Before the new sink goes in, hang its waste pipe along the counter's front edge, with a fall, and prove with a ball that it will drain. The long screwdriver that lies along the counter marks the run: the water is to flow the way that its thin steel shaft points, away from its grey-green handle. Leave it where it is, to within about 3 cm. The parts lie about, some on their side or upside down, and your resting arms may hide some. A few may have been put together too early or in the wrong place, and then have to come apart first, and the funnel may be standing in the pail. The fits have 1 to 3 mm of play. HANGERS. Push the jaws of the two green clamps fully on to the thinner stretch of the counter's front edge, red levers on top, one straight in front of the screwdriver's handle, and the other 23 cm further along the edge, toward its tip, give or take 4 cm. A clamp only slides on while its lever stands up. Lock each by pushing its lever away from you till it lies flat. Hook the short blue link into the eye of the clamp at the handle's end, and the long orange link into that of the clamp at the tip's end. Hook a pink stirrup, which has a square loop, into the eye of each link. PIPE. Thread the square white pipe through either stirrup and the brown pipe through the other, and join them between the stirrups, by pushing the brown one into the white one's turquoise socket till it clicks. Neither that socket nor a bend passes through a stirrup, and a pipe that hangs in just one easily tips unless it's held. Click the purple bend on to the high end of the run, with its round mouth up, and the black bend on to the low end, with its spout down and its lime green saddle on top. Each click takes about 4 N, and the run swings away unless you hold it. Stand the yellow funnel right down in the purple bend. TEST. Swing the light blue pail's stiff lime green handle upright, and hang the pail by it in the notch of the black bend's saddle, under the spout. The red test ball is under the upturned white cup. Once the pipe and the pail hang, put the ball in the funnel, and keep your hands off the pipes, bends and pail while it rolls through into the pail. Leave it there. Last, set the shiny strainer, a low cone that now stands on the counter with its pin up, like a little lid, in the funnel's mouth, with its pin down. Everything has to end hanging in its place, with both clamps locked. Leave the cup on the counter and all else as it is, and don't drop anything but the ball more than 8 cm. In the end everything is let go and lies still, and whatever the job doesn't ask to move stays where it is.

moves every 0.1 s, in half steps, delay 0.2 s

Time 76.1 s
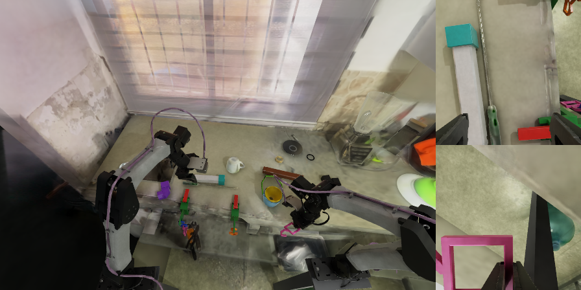C551 R576707307492598484586514548005 L481687361541591493480502402055

R428578418530540473496 L527592552503480528500
R422596435541550484496 L518572541506484520500
R410610462549560506496 L509542529507490513500
R394616482552564523496 L509522529511494509500
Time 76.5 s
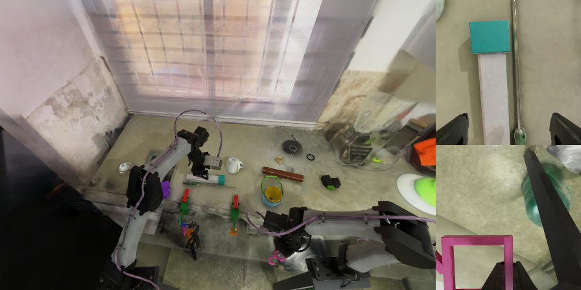C551 R565719287512599488589495546005 L487701368530595492488496401055

R376616507552570543496 L507518528511496509500
R361614523551570558496 L506516524511498507500
R352606548549572572496 L508518523511498507500
R347596564550570582496 L508518521511500507500
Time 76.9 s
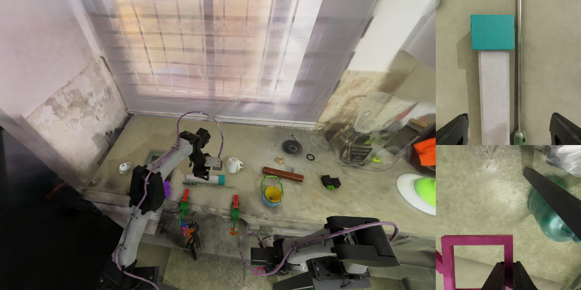C551 R553739280505600506597494521005 L487701369530595493491496401055

R349578588550568590496 L508516519509500505500
R353558604553564596496 L505510514506500503500
R363530623557560599496 L501502508
R374508638563558599496 L498498504
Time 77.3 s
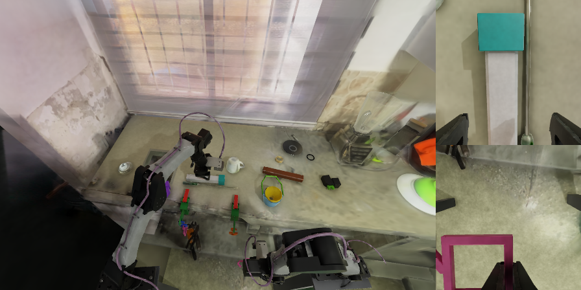C551 R541758286486596525599516496005 L488703371527596496491499400055

R407482649571556592496
R438466654576556585496
R474438633575548570496
R500416610569542554496
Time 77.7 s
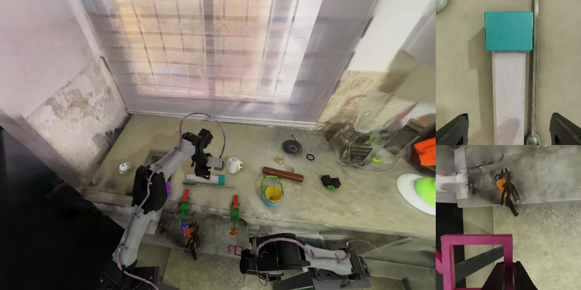C551 R530770302463577553584551484005 L488704372526596498491500400055

R511392573552530537496
R514384547537522527496
R519394528526516518496
R514396523519514514496
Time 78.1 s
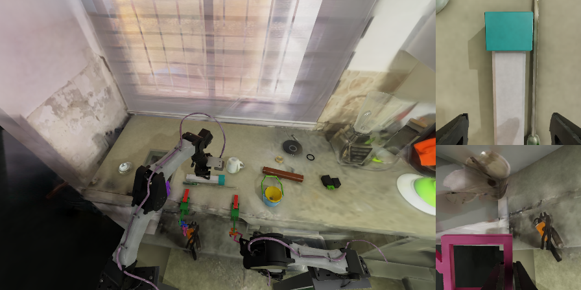C551 R531765314459552575569572488005 L488704372526596498491500400055

R494414521516512517496
R488432519515510515496
R488448517513510513496 L500496498
R493456517513510511496 L502494500
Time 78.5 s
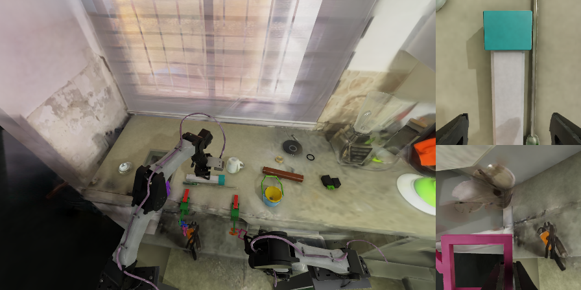C551 R534758315460549577568573489005 L488704372526596497491500400055

R491456517513510511496 L502494500
R491456517513510511496 L502494500
R491460515511508509496 L502494502
R495472511509506507496 L502494502
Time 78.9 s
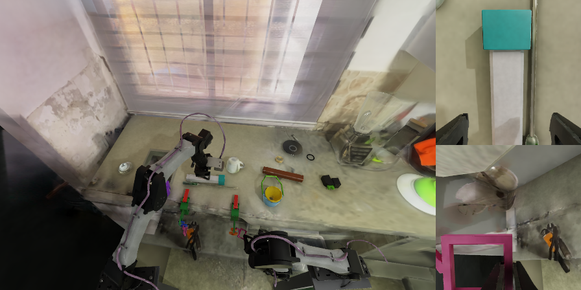C551 R534756316460547579566574489005 L488704372526596497491500400055

R501486506504504502496 L502494502
R504498504 L502494502
R504502500 L502494502
L502494502
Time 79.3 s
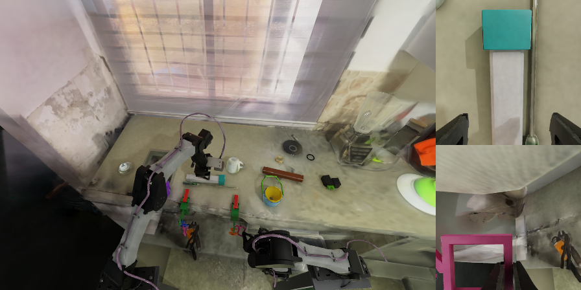C551 R533752317461542582563577490005 L488704372526596497491500400055

L502494502
R500504500 L502494502
R500504500 L502494502
L502494502
L502496502
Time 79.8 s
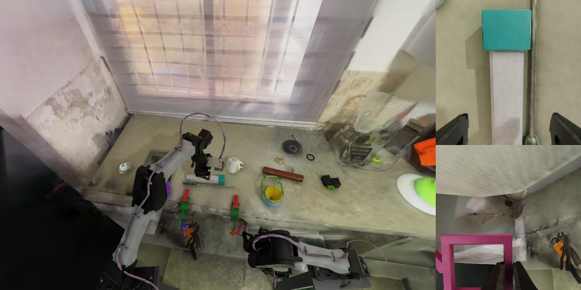C551 R533752317461542582563577490005 L488704372526596497491500400055

L502496500
hold
hold
R495504492500496498496
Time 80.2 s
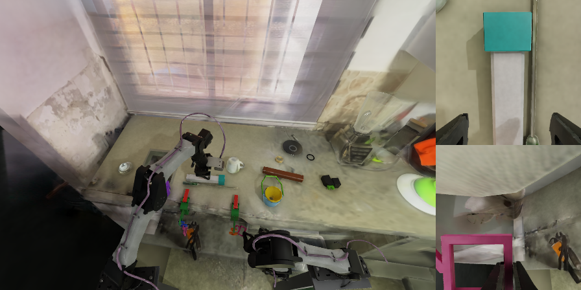C551 R533752317462543582564576490005 L488704372527596498491500400055

R493506487502494496496
R492508481502494496496
R492512477503494494496
R494514476502496496496
R498516480
R507518485
R513520487
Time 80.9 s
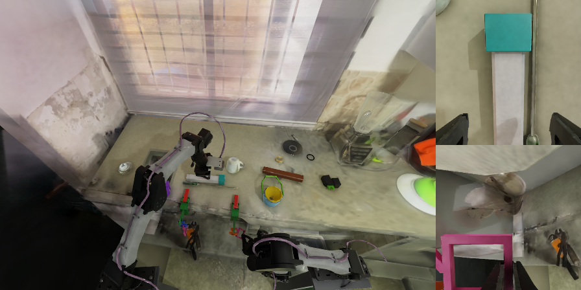C551 R531753315460543581565575493005 L488703372527596498491500400055

R515522489
R519526490
R526530494502504496496
R530534495501504494496
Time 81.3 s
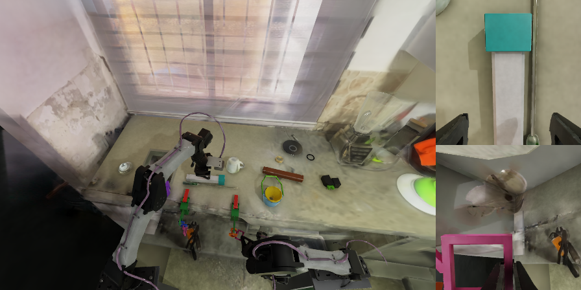C551 R530753313459543581565576493005 L488703372527596498491500400055

R528528495501502494496
R522522496
R518518496
R518518496
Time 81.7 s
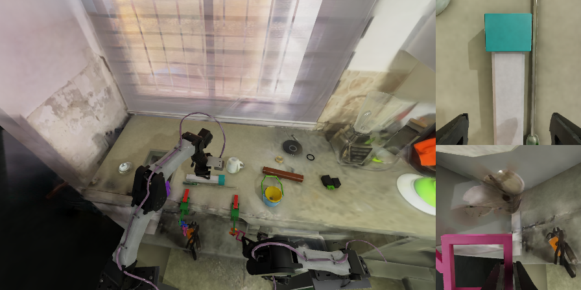C551 R531755313460543581566575493005 L488703372527596498491500400055

R518518496
R514514497
R506506499
hold
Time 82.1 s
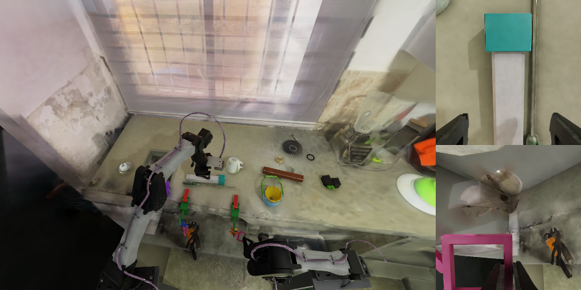C551 R534757312461544581568573493005 L488703372527596498491500400055

hold
hold
hold
hold
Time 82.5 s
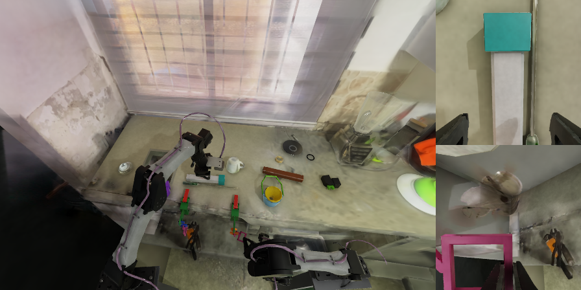C551 R533757312461543581567574493005 L488703372527596498491500400055

R502502500500500500516 L506518501500500500510
R502502500500500500516 L514536503500502500510
R502500500500500500513 L520550502500502500505
L526560504
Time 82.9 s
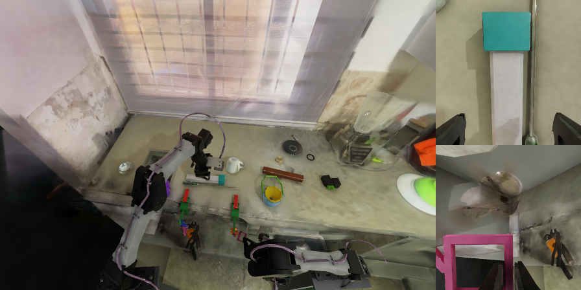C551 R534757312461543581567574493019 L488705372527596497491500400064

R507492485 L524566502
R512486473 L520570502
R518478460 L516574501
R522470458 L512576501494498505500
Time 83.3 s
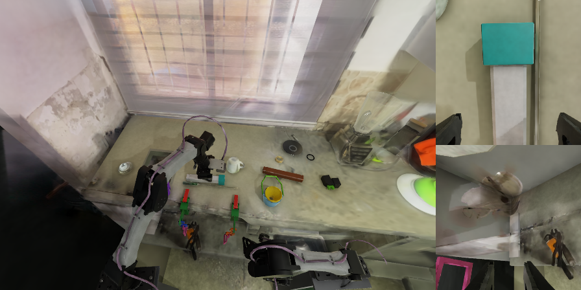C551 R534757311460543581566575493020 L491707372528596499489502401064

R513466467 L510564499494498505500
R508466475500506504500 L506554499
R505476489500506502500 L504544498
R506484499 L502540498
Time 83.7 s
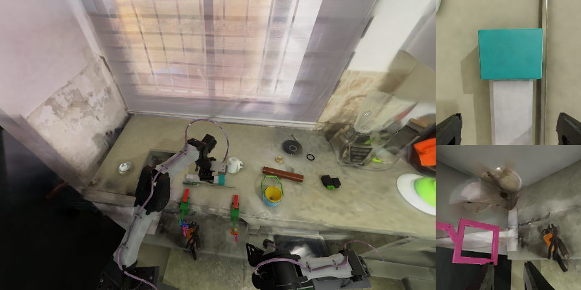C551 R537754303459543580567574494020 L493712372528596499490502401064

R504488504 L500540496494500505500
R500488502 L500540496494500505500
R498488502 L500536496496500504500
R498486502 L500524498
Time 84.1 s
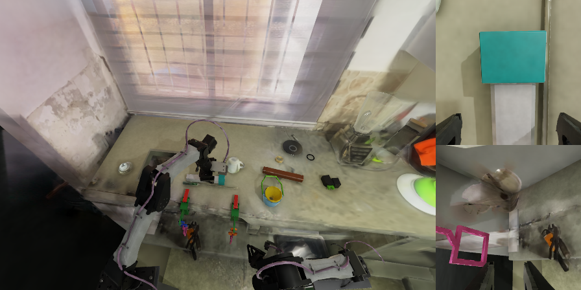C551 R538754303460543581567574493020 L493714372528596498490501401064

R496488500 L500508500
R496492500
L498500504
L496500502
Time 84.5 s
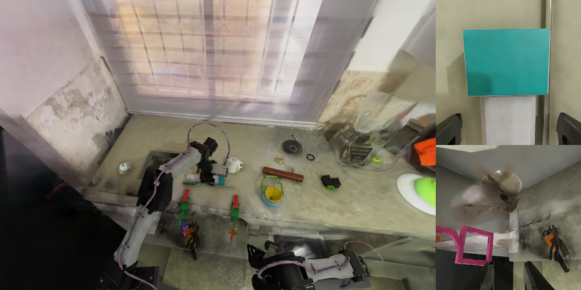C551 R538752303461543581566574493020 L493717371527596497490500401064

hold
hold
hold
hold
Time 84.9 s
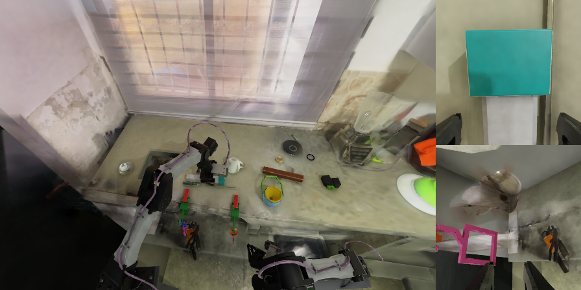C551 R538752303461543581567574493020 L493717372527596498490500401064

hold
hold
hold
hold
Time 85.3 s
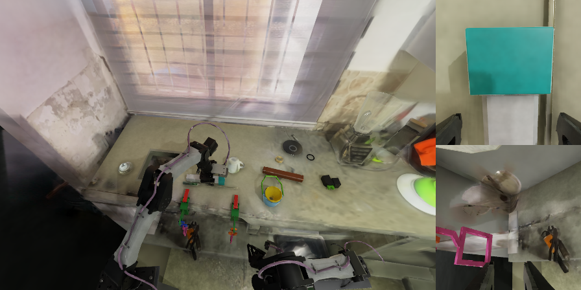C551 R538752303461543581567574493020 L493718372526596498490500401064

hold
hold
L502496500500500500460
L502496500500500500460
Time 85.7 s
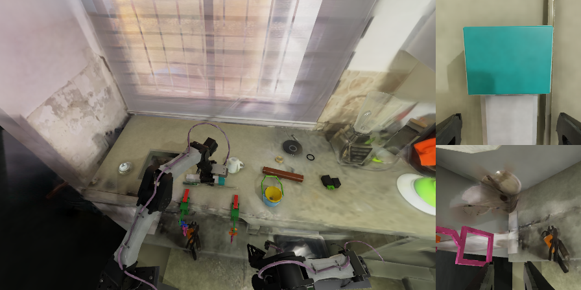C551 R538752303461543581567574493020 L493718372526596497490500401064

L500496500500500500475
L500496502500500500490
L500496502500500500490
L502496502500500500490
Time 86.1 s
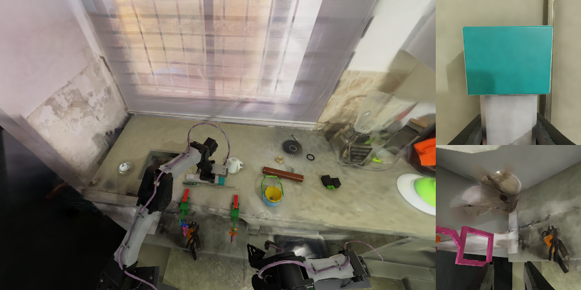C551 R538752303461543581567574493020 L493718372526596497490500401030

L502496502
L502496504
hold
hold
hold
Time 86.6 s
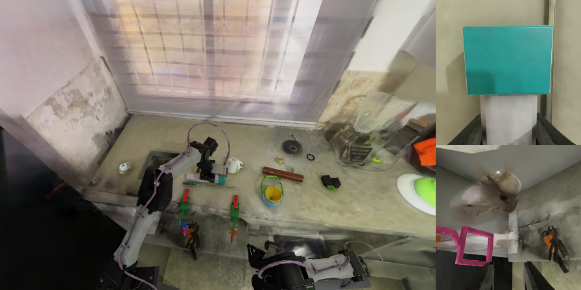C551 R538752303461543581567574493020 L493717372527596498490501401030

L500504498
hold
hold
hold
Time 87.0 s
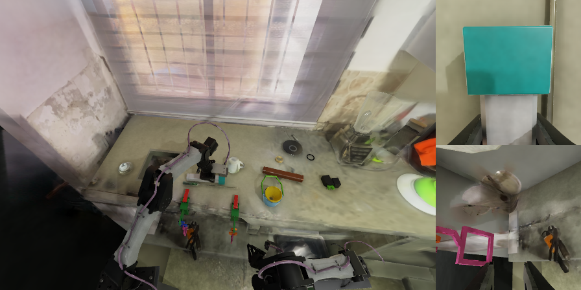C551 R538752303461543581567574493020 L493717372526596498490500401030

hold
R486474499499492494500 L500474500
R472448497497484486500 L500450500
R465402493495466470500 L512426479502504500490
R469378493496450454500 L522414454500508502490
R504378500496434438500 L537420402498516504490
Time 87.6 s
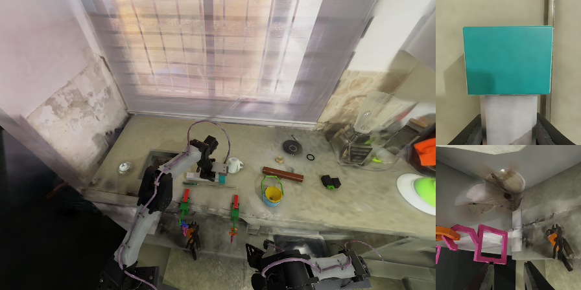C551 R533742303457544579567574495020 L494713373527596499490502401030

R532392501499422426500 L552406369504522502490
R569428508501412418509 L552402345510526499490
R593458510500406412509 L548412345514526495490
R622490515498402408513 L533438354515522493490
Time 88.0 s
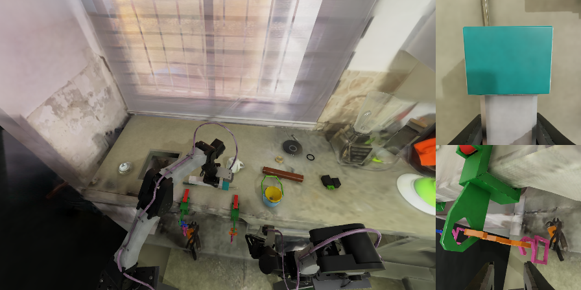C551 R533717307448550569576563511022 L498708357521597492481496402030

R638508514492398408509 L519462360515520493490
R644510511482402417512 L503484359515518493490
R639506503473404428508 L495492362515518491490
R615478504469410451511 L486510369515516487490
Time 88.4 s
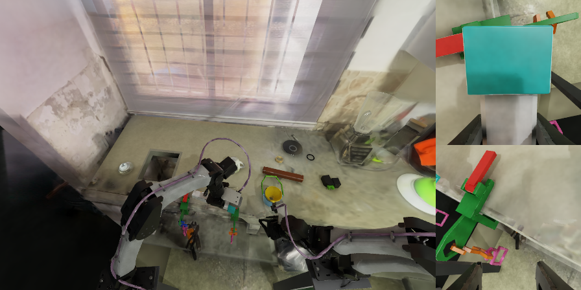C551 R551704320449565556586536537038 L503701329519598491465498406030

R597452509471414470507 L481524375515514485490
R584444518477422486509 L477558398512508483490
R575444529482428496506 L478582416511504483490
R570454544488432503507 L488610455507492483490
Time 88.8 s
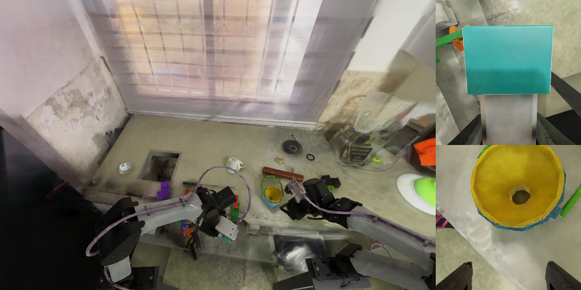C551 R576695335458583536580515558053 L495708301516598491453500412030

R570460558497436506505 L501626486505486484490
R571476570505438508500 L514634521501478486490
R571492578511438509500 L518644541497476488490
R572518582515438507500 L517624555497476488490
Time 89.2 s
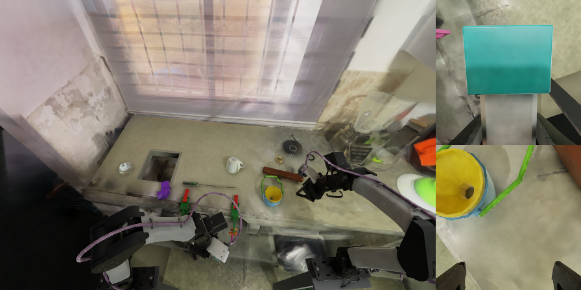C551 R594689349457587525567513573060 L489729293515598491456498410030

R572536586516438505500 L517600559499480486490
R553556576516442503500 L525564554501490484490
R538564569516444503500 L533544553501496484490
R510560545512456505500 L535528549503500484490
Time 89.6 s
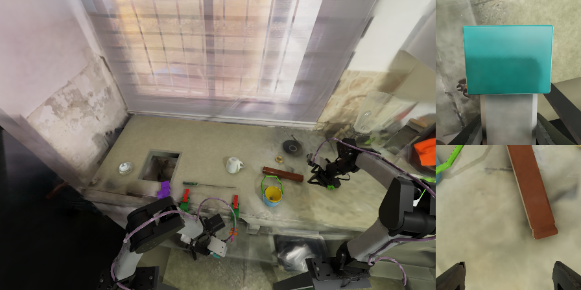C551 R608693364456587521551505586060 L487748299513599490466495406030

R495552533509466507500 L528526544501502486490
R485532515507478507500 L514516523499504490490
R485516511503486510500 L507508507497504492490
R487508507501492510500 L504498498497504492490
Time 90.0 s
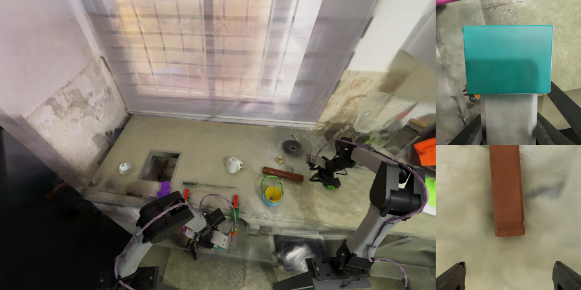C551 R613702371455588517534499594060 L491755307518598492468498405030

R486506503499494510500 L506496495497504492490
R486508501497496512500 L504496498497504494490
R484508501497496512500 L504496496497504494490
R486508499497498512500 L502498498
